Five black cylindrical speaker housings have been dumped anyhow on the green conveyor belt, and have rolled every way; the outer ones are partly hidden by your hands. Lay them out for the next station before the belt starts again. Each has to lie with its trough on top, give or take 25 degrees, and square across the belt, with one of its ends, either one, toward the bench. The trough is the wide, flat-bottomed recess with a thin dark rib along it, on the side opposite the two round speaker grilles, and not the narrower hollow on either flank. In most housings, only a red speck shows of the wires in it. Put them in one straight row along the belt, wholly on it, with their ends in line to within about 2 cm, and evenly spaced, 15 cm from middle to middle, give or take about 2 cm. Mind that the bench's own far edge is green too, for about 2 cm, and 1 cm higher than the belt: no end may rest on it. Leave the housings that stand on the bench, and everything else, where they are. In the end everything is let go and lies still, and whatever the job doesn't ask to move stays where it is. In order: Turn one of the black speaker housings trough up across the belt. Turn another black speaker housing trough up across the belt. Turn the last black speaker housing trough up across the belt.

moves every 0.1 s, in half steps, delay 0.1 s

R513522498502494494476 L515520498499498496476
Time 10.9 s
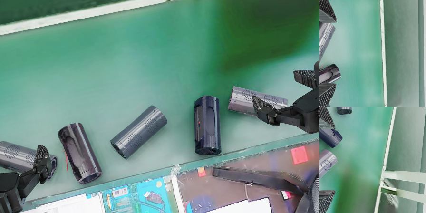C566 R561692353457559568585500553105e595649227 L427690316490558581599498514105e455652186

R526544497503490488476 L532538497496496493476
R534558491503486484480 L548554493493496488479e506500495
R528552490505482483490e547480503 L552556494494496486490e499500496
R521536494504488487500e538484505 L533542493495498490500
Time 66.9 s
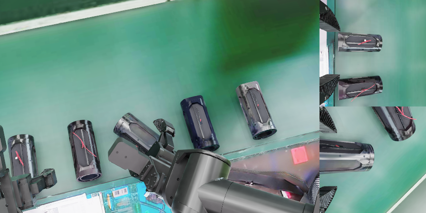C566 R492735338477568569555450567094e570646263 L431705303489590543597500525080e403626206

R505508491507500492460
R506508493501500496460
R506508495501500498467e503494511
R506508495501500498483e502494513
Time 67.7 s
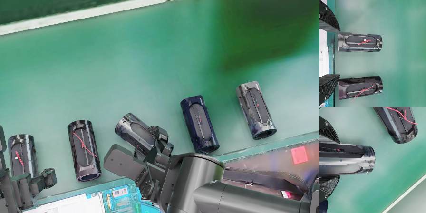C566 R492733336480569570555449566061e570645264 L431705303489590543597500525080e403626206

R506494502477520522490
R506498502477520522490
R506500502479520523490
R505500504480520525490
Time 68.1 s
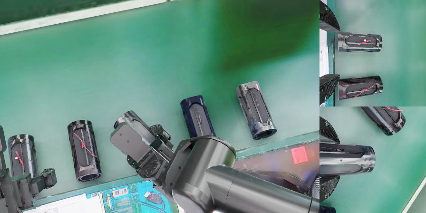C566 R491732336477577560571471565061e572645263 L431705303489590543597500525080e403626206

R506500502480520525490
R508502500480520525490
R506502500482520526490
R508502500482522526490e521502494
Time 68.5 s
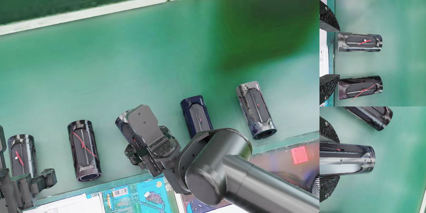C566 R490732336469580552583496556061e575646261 L431705303489590543597500525080e403626206

R506504500483522528490e521502492
R510504503486520527490
R509506498485520529490
R509508498485520529490
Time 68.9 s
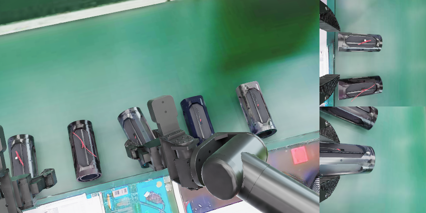C566 R490731336458578547588522542061e578647259 L431705303489590543597500525080e403626206

R509512498485520529490
R507514498487520530490
R504518495490518526490
R504522493491516522490
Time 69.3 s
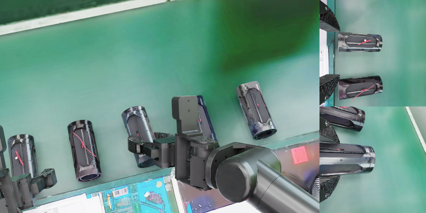C566 R490732336448571547585545527061e579648254 L431705303489590543597500525080e403626206

R504516493495508511490
R504508495e505498504
Re507498506
hold
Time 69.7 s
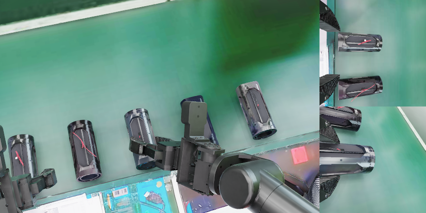C566 R490734336445568548583552521061e579649252 L431705303489590543597500525080e403626206

R502502499
R502502499
R502502499
R503504497
R503504497
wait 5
R502504501498500508490
R501508502496500513490
R508512507495502515506
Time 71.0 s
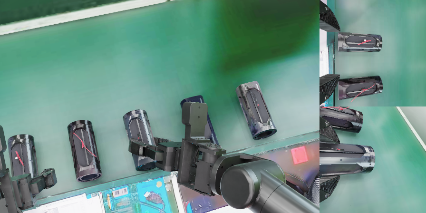C566 R490735335442567547581555521061e579649253 L431705303489590543597500525080e403626206

R505508510495502515500
R506508508498502508514
R505510506
R502506501498502499518
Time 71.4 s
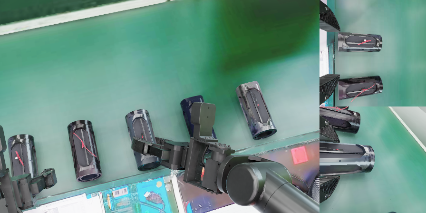C566 R490736336437563546576562520066e579649254 L431705303489590543597500525080e403626206

R502506499499502498512e507496511
R505506497499500498507e509494511
R506506495
R521488485
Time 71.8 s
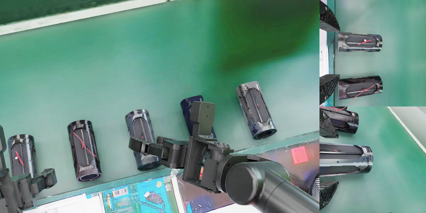C566 R490735337437563546576562520081e581648255 L431705303489590543597500525080e403626206

R537470473500500494500
R550448465501500490500
R553430463503500488500
R546430472504500487500
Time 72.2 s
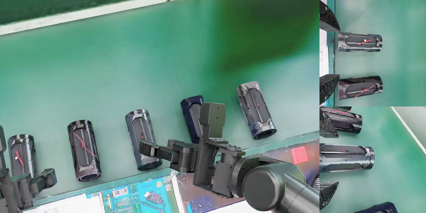C566 R498728332441566547580557520081e591647250 L431705303489590543597500525080e403626206

R538440478504498487500
R529450486503498488500
R528462491502500486500
R521470492502500486500
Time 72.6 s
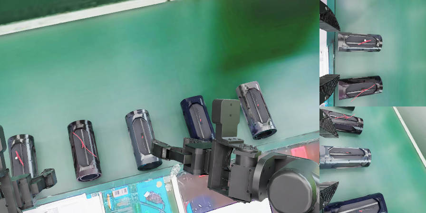C566 R506716328448571548585548521081e602644247 L431705303489590543597500525080e403626206

R518472495504500487500
R518476495504500487500
R516478494504498487500
R516482496502498486500
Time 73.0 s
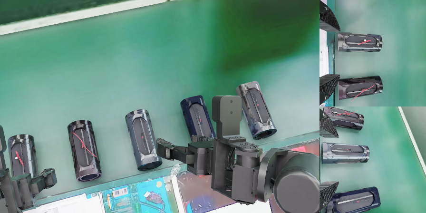C566 R510711327456574550590538523081e605642248 L431705303489590543597500525080e403626206

R516482496502500486500
R515480498504500487500
R513482498504498487500
R515482498502498486500
